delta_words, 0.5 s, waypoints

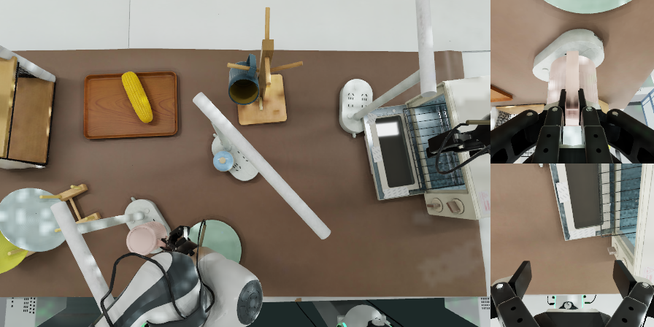R 433 560 81, 0 99 -15, 100 0 -1, 88. L -209 729 -137, -64 76 13, -20 0 -98, 15. Camera 864, 0 99 11, 100 0 0

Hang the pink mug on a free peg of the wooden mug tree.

L right 39 up 68 away 12 ccw 6 tipright 12 close 15
